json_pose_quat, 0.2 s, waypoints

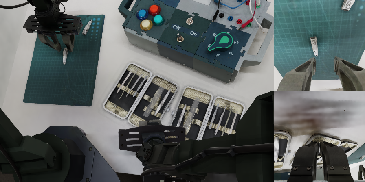R 113 107 16, 44 26 -86, -10 97 23, 0. L 326 352 51, -30 3 -95, -10 -100 0, 28. Camera -4 -1 712, 28 19 -94, 5 -98 -18
{"right": {"position": [0.113, 0.107, 0.016], "rotation": [0.231, -0.024, 0.964, 0.127], "gripper": 0.000}, "left": {"position": [0.326, 0.352, 0.051], "rotation": [0.005, -0.987, 0.049, 0.151], "gripper": 0.028}}

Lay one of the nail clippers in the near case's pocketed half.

{"right": {"position": [0.111, 0.101, 0.008], "rotation": [0.227, -0.029, 0.966, 0.117]}, "left": {"position": [0.334, 0.362, 0.048], "rotation": [0.003, -0.987, 0.033, 0.155], "gripper": 0.029}}
